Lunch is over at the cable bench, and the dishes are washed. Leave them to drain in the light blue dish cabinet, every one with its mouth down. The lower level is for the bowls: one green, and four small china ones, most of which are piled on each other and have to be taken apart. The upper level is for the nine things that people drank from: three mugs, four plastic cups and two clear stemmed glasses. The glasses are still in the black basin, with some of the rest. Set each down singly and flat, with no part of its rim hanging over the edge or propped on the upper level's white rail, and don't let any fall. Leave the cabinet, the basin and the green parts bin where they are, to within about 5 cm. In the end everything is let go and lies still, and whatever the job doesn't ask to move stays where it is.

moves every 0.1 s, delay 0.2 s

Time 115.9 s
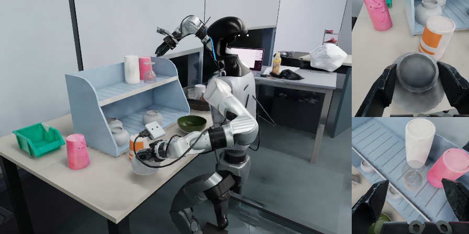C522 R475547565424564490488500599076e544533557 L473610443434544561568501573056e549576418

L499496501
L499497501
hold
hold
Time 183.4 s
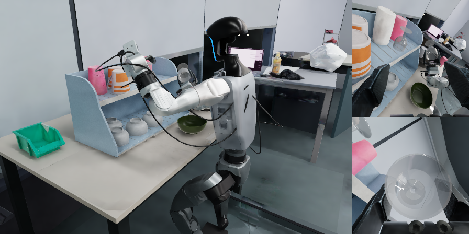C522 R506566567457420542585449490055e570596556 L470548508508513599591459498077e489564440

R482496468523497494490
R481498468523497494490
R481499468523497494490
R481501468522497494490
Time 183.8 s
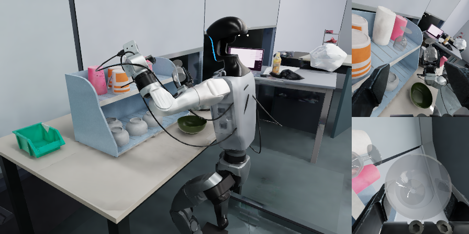C522 R499562555449415514582447478055e564592559 L470548508508513599591459498077e489564440

R482501468522496494490
R482502468522496494490
R482503468523497494490e489493503
R481505469523497494490e488494502
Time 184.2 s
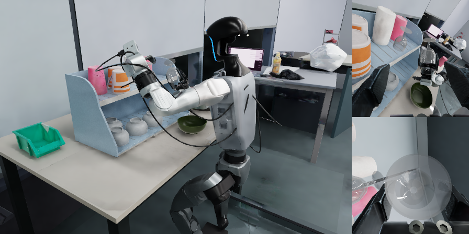C522 R492561544443418488580449469055e559588562 L470548508508513599591459498077e489564440

R481505468523496494490
R480505468523496495490
R480507469522496495490
R487507480514498496490
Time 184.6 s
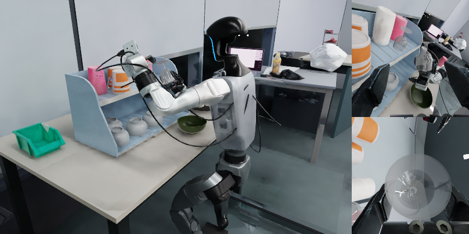C522 R486561534440428466579453460055e555585563 L470548508508513599591459498077e489564440

R489507482512498496490
R488505482512498497490
R488503481514498498490
R492503488509499498490
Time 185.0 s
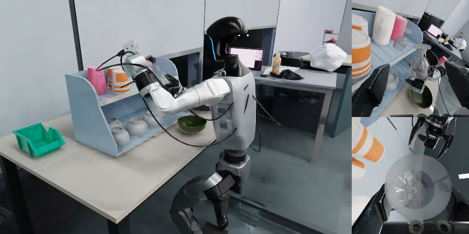C522 R480563526438441449578458453055e551581564 L470548508508513599591459498077e489564440

R493503490507499498490
R493502491506499499490
R493501491507499500490
R494501491506499500490
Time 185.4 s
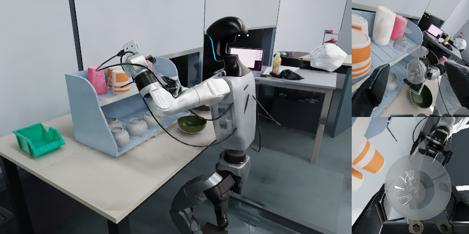C522 R478564522437448442578461451055e548578564 L470548508508513599591459498077e489564440

R494500492505499500490
R494500492505499499490
R494500492505499499490
R495500494504500500490
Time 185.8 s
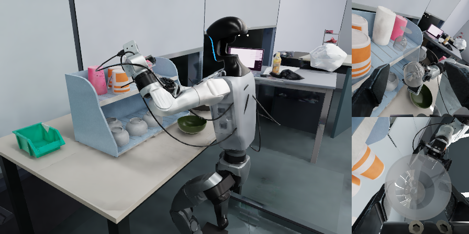C522 R476565519437454437578463449055e546576564 L470548508508513599591459498077e489564440

R497499498
R498498499
R499497499
R499497499
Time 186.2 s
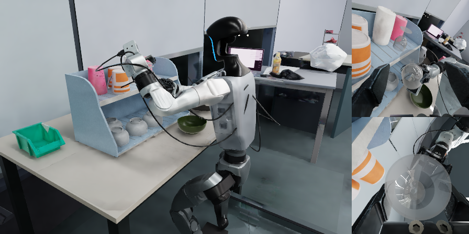C522 R475565517437457435577464448055e545575564 L470548508508513599591459498077e489564440

R499496499
R499496500
R499497501
R499497501
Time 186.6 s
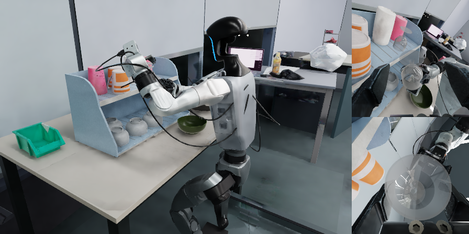C522 R475565517437457435578465448055e545575564 L470548508508513599591459498077e489564440

R499498500
hold
hold
hold
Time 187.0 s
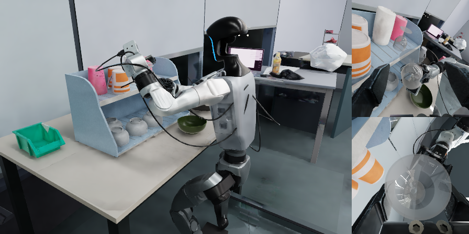C522 R475565517437457436578465448055e545575563 L470548508508513599591459498077e489564440

hold
L501505506
L501510512
L502512516
L502511517
L502509517499500500500
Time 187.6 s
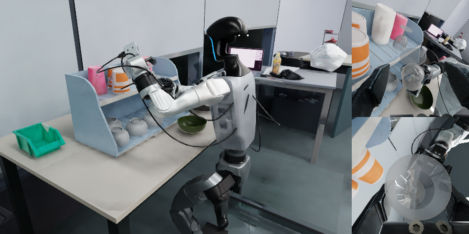C522 R475565517437456436578465448055e545575563 L470551511509514599591459498077e488566442

L503507517
L502505516
L503503515
L502501512
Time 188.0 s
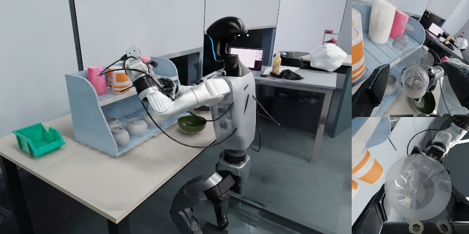C522 R475565517437456436578465448055e545575563 L471554517509515598591458498077e487568445

L502500507
L501500506
L502500507
L502500509
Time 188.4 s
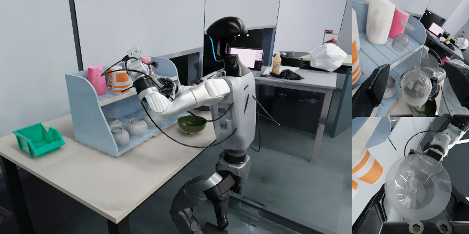C522 R475565517437456436578465448055e545575563 L471555520509515598591458498077e486569447

L502499506e498504509
L502499506e498504509
L500499505
L498499503500499501460
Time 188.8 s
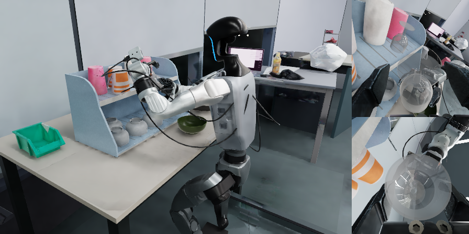C522 R475565517437456436578465448055e545575563 L472556523510515598590458497077e486570449

L499499501500499501460
L498500500500499500473
L499500500500499501483
L499500500500499501483
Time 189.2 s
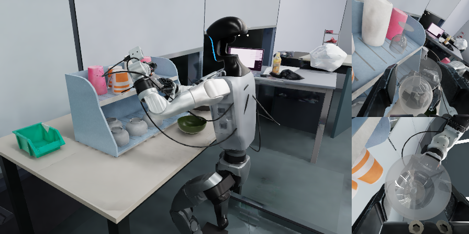C522 R475564517437456435578465448055e545575563 L472555524510514599591458497054e485571451

L499500500500500501483
hold
hold
hold
hold
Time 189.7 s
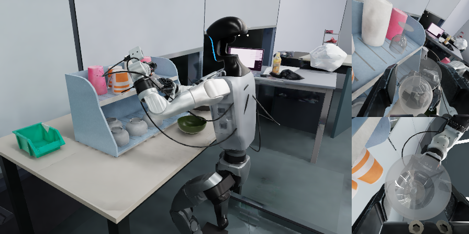C522 R475564517437456435578465448055e545575563 L472555524510514599591458497054e485571451

R500500500500499500529
R501500500500499500529
R500501500500500500522
R500502501500500499505 L501498500
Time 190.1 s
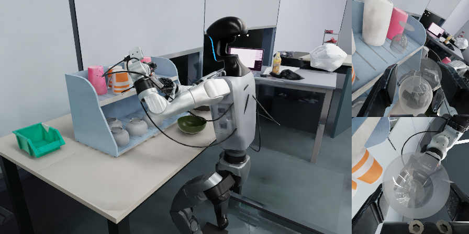C522 R475564517438456435578466448070e545575563 L472556524509515598591458498054e485571451

R500502501 L501498500
L501498500
hold
R505505506
R511509511
R517512516
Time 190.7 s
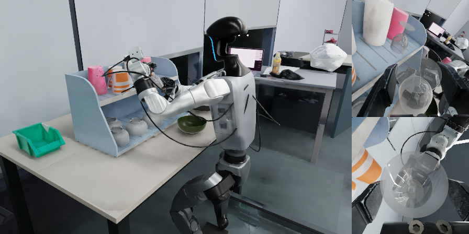C522 R475565517438456435578466448083e546575564 L472556524509515598591459498054e485571451

R520512516
R521513517496500499500 L491496493498494502490
R521513518492500497500 L480493486496487505490
R516509514486501494500 L471491479495482508490
